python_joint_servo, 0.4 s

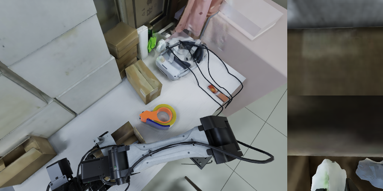R joints 59 111 90 -56 12 63, 245 59 94, 28 7 -96, -8 -99 -10, 16. L joints -13 94 48 -36 45 -102, 243 100 55, -6 -71 -70, 100 -9 0, 95. Camera 145 -5 750, 30 -28 -91, -69 -73 0
right.servo_j([1.030, 1.942, 1.567, -0.981, 0.205, 1.099])
right.gripper.move(0.016)
left.servo_j([-0.231, 1.635, 0.833, -0.629, 0.785, -1.773])
left.gripper.move(0.095)

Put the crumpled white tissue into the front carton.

right.servo_j([1.027, 1.969, 1.506, -0.908, 0.197, 1.098])
right.gripper.move(0.013)
left.servo_j([-0.230, 1.634, 0.833, -0.640, 0.774, -1.770])
left.gripper.move(0.088)
